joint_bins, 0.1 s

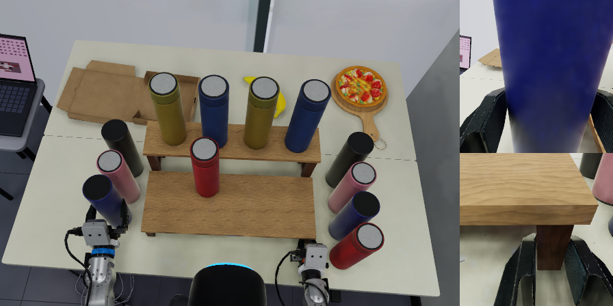R joints 19 -15 -1 -18 17 5 2, 256 -206 23, 96 0 -29, 0 -100 0, 20. L joints 18 34 28 -29 -42 13 -3, 283 294 152, 100 7 -1, 7 -100 2, 63. Camera -10 11 1029, 45 0 -89, 4 -100 2

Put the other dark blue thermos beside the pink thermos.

128 128 128 128 128 128 128 0 127 126 125 131 132 124 128 70
